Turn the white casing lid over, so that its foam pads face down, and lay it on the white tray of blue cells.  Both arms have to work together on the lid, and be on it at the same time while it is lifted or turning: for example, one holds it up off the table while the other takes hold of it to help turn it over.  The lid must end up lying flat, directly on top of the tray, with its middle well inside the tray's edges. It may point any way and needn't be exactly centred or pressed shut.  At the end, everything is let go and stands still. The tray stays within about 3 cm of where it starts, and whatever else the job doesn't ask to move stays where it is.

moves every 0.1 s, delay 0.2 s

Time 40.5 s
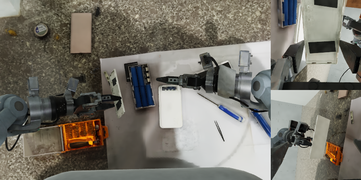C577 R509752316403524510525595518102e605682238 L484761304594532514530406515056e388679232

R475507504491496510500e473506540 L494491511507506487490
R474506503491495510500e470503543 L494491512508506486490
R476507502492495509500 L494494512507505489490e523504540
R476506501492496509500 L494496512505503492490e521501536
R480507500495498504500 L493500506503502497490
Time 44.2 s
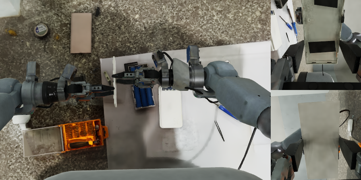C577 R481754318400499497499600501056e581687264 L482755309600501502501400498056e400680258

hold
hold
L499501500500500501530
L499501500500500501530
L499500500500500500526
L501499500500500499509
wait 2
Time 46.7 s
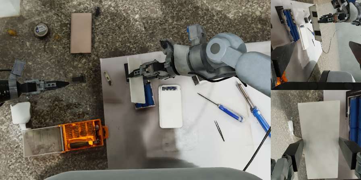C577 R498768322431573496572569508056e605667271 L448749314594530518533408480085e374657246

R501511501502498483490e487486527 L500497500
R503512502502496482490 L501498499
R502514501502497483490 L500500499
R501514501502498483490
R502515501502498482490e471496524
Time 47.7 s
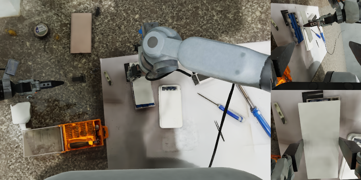C577 R502782324488599498598512514056e584664289 L446747314593532519536409479085e371653244

R501511499500500497490
R502513500e493497504
R502513499e493497505
R502509501
R501508502
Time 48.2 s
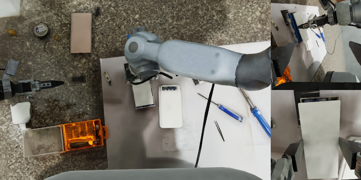C577 R502788324499600499599501515056e574666292 L446747314593532519536409479085e371653244

R499505500
R500505498
R500506498
R500508498e494498503
R499506499e494496504
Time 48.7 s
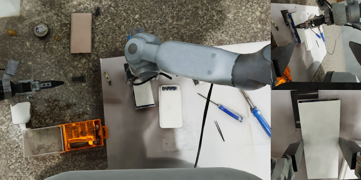C577 R502792324499600499599501515056e572666293 L446747314593532519536409479085e371653244

R501502501
hold
hold
hold
R501501500500500500524
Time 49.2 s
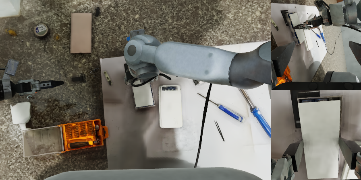C577 R502793324499600499599501515056e570666293 L446747314593532519536409479085e371653244

R501500500500500500524
R501500500500500500521
R499500500500500500507
hold
hold
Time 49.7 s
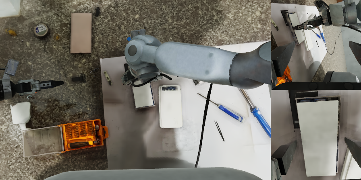C577 R503793324499600499599501515079e571665294 L446747314593532519536409479085e371653244

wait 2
R500489500
R501479501
R502465504
R503456505
R506454509
R509455511
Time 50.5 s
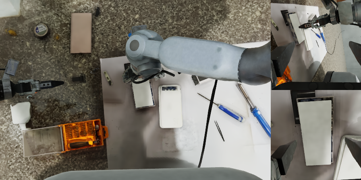C577 R505781324500600498599500515079e576660295 L446747314593532519536409479085e371653244

R512464512
R511472511
R506485506
R502494502
R499499499
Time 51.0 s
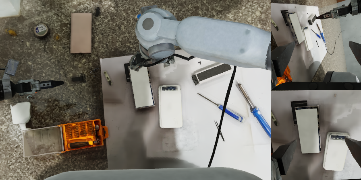C577 R510766329499600499599501515079e585652297 L446747314593532519536409479085e371653244

hold
hold
hold
hold
hold
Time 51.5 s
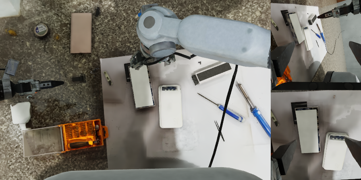C577 R510766329499600499599501515079e585652297 L446747314593532519536409479085e371653244

hold
hold
hold
hold
hold
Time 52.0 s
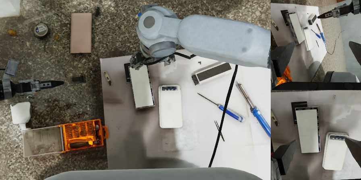C577 R509766329499600499599501515079e585652297 L446747314593532519536409479085e371653244

hold
hold
hold
hold
hold
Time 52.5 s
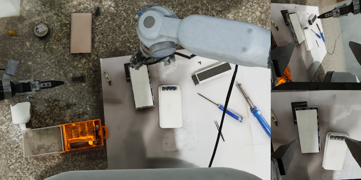C577 R509766329499600499599501515079e585652297 L446747314593532519536409479085e371653244

done
